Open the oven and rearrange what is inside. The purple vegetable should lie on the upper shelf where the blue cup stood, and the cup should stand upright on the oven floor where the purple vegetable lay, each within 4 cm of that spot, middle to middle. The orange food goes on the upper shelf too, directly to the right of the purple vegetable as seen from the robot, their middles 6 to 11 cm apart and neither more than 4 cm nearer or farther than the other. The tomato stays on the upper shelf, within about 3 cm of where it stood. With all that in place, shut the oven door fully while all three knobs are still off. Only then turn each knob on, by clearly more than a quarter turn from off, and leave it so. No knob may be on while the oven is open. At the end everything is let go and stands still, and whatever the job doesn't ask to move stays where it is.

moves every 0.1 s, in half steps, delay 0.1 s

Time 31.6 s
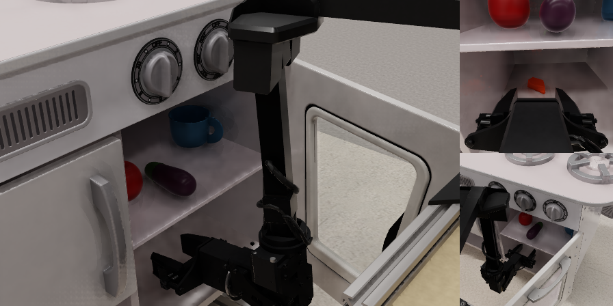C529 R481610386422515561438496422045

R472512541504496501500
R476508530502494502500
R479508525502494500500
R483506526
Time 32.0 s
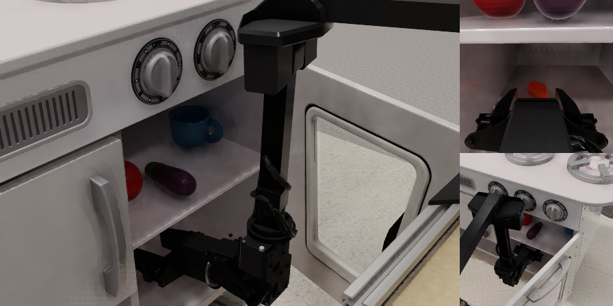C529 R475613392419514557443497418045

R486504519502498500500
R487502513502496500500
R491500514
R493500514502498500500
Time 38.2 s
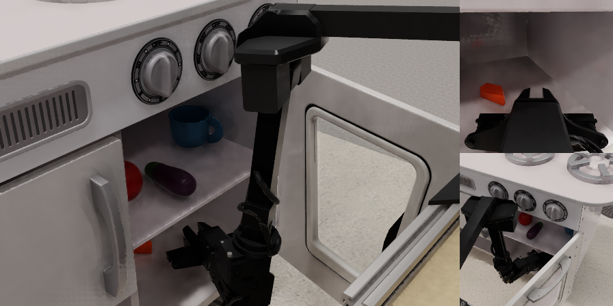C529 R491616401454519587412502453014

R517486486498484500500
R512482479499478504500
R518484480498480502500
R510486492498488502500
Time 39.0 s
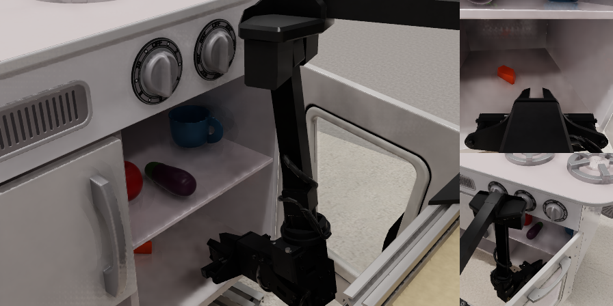C529 R497615395439523576422503437014

R501486496499492506500
R501488496499492504500
R501488496499492504500
R501486496501492504500
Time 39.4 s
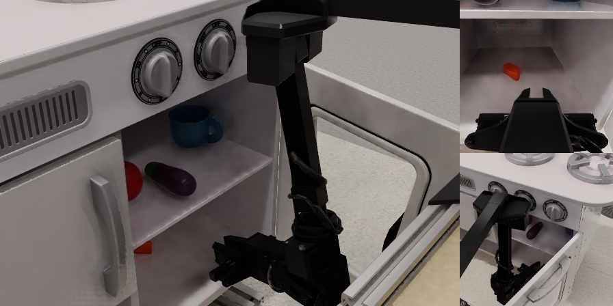C529 R499615393434524571427502432014

R498486500501496506500
R495488503
R493488504
R493488504
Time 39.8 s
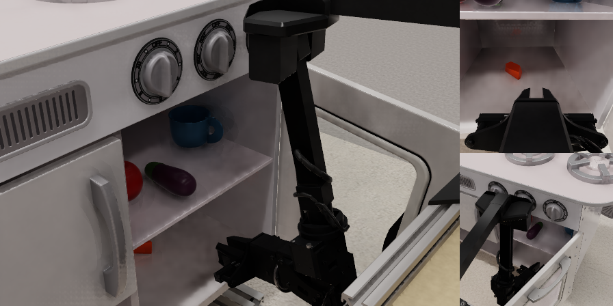C529 R499614392433524571428502431014

R495490503
R493488504
R497492503
R497494503
hold
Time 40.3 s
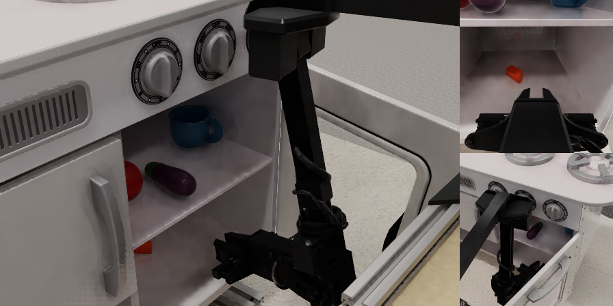C529 R498613393433522570428501431014

hold
hold
R475514506500494500540
R449530511500486500540
R454528512502488502528
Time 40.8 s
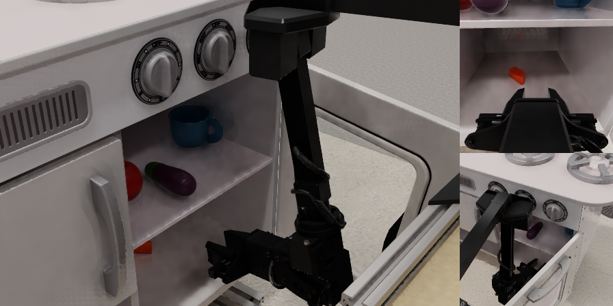C529 R495613393430521568430499428037

R454530514504490499508
R446536514502486498500
R442530517502486500500
R447522528502494500500
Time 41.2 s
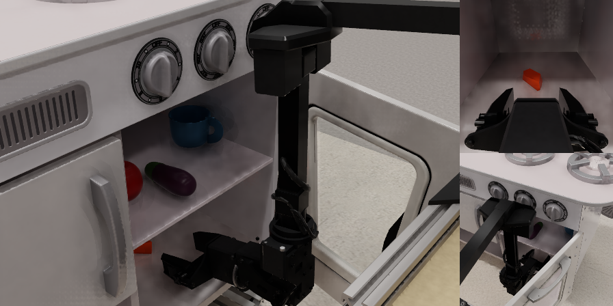C529 R482619397423519560438498421054

R445518537
R459510527504498499500
R463506529
R462512533
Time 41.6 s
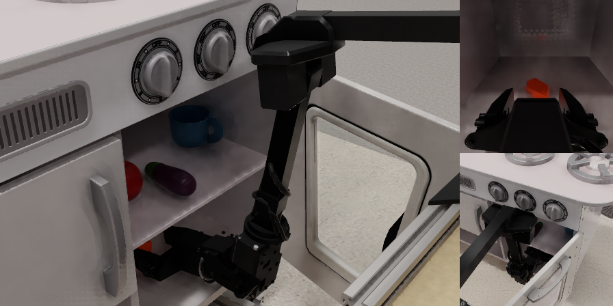C529 R473621402422519560439498421054

R457508538502504500500
R455506537
R473506524
R491504514
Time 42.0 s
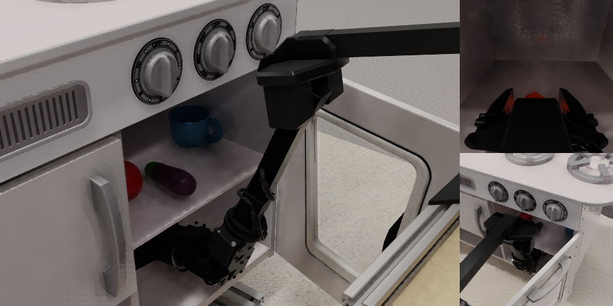C529 R464621409422518560439499421054

R512506518501506496500
R524504527499512496500
R532502534500516498500
R533500538502518498500
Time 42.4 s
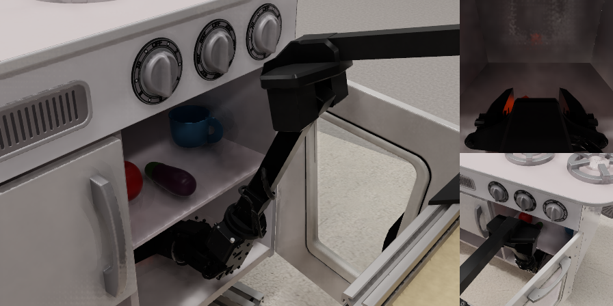C529 R466622412424518563436499423054

R521504520502510498500
R518502518500508498500
R519500520500510498500
R521500522500512498500
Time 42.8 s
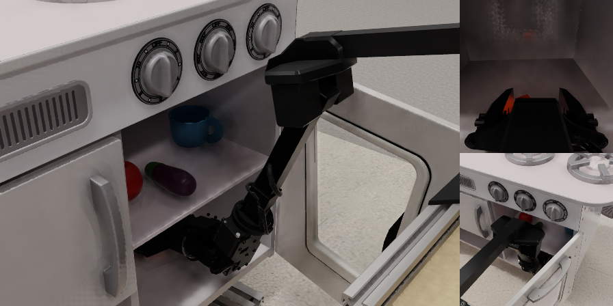C529 R471623417430520568430499428054

R514500517502508498500
R511500512502506498500
R511500512500506498500
R511500514500506498500
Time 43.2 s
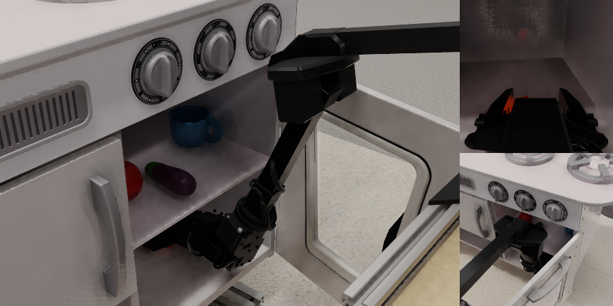C529 R473623419432520571428499431054

R511500514502506498500
R511502512502506500500
R511502512500506498500
R511500512500506498500
